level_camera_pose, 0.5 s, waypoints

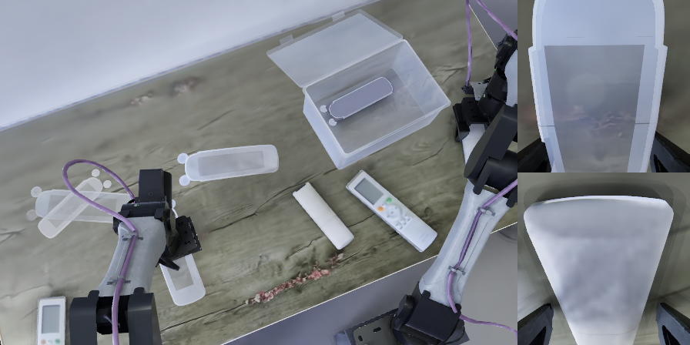R 462 1033 425, 0 96 -27, 100 0 0, 70. L -168 1025 182, 2 100 0, 93 -2 37, 62. Camera 1047, 0 95 32, 100 0 0
R615758356500596473600500500070 L458756295502600500593498537062

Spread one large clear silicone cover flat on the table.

R615761356500596473600501501070 L457757296499600499593501538058
